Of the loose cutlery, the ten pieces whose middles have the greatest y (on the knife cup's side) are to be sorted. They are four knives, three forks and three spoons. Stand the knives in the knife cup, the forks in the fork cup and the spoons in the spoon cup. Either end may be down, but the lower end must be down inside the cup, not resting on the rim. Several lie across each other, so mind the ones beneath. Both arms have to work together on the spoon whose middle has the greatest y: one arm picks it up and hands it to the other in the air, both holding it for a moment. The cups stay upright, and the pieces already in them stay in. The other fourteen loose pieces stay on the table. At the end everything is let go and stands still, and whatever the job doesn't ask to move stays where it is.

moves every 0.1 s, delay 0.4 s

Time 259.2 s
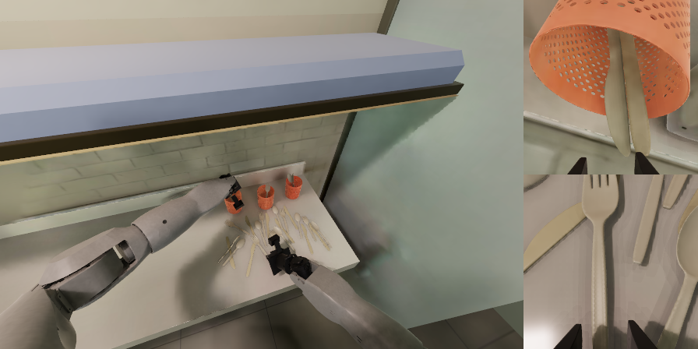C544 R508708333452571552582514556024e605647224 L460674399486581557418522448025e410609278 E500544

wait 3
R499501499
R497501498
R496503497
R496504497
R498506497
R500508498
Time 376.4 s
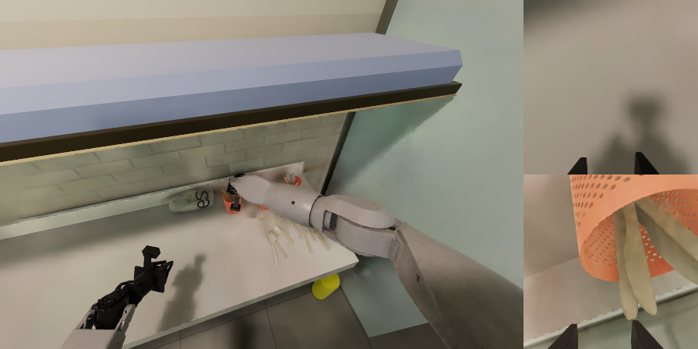C544 R472674400485581557403478507028e560601300 L417674312515564576598499482025e414632163 E500544

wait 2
R501494495
R502487491
R503474483
R509465481
R512460480
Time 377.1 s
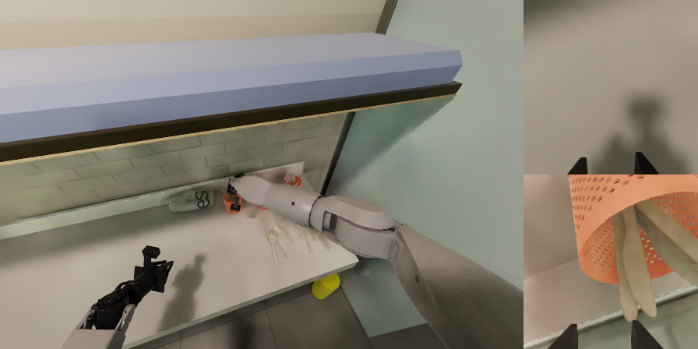C544 R472675399486581557403478507028e560602300 L417674312515564576598499482025e414632163 E500544

R512457481
R509463482
R507470485
R504483493
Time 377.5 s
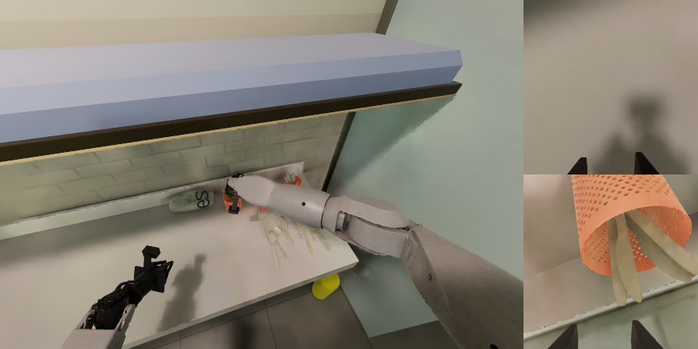C544 R473666390486582556403479506028e569601300 L417674312515564576598499482025e414632163 E500544

R502493499
R501497501
R502498502
R501498501
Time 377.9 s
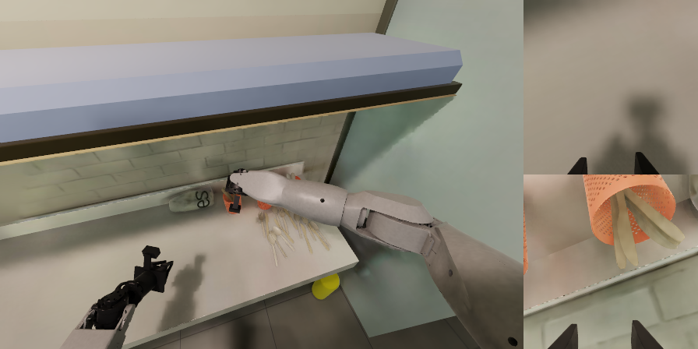C544 R475654383485581556403478506028e578598302 L417674312515564576598499482025e414632163 E500544

R500498501
R500498501
hold
hold
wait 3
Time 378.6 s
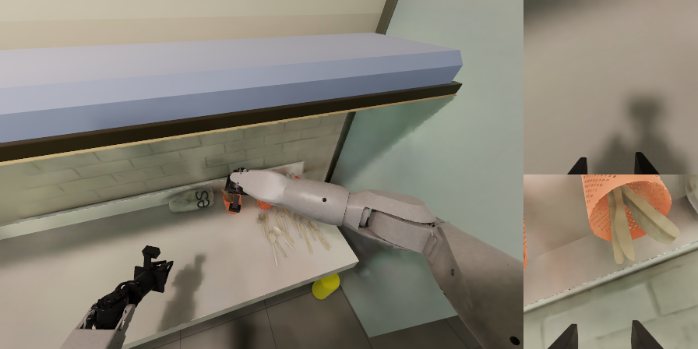C544 R475653383485581556403478506028e579598302 L417674312515564576598499482025e414632163 E500544

hold
hold
hold
hold
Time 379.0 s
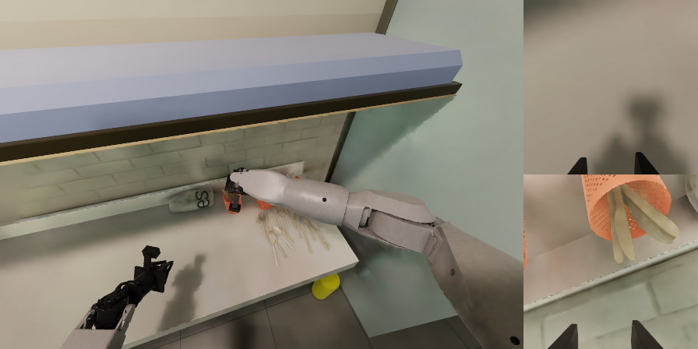C544 R475653383485581557403478506028e579598302 L417674312515564576598499482025e414632163 E500544

hold
hold
hold
hold
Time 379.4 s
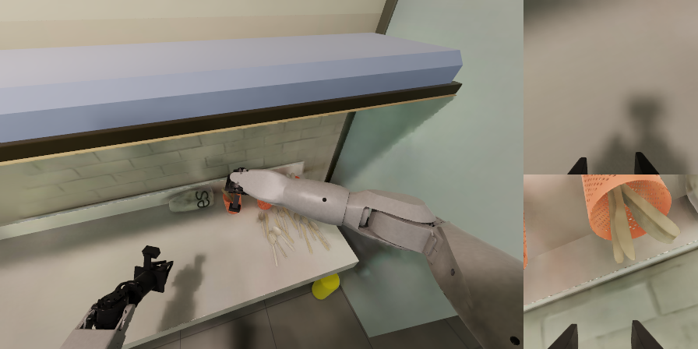C544 R475652383485581557403478506028e579598302 L417674312515564576598499482025e414632163 E500544

hold
hold
hold
hold
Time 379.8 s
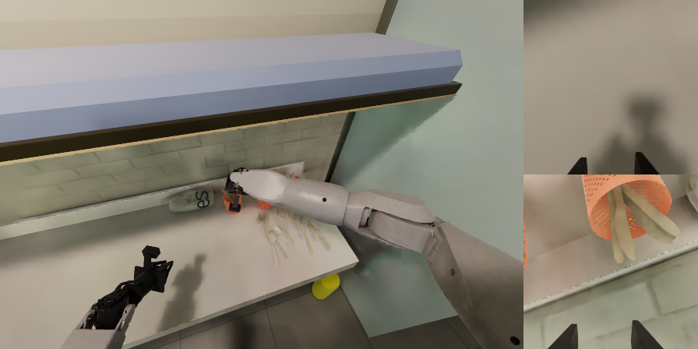C544 R475652383485581557403478506028e579598302 L417674312515564576598499482025e414632163 E500544

done
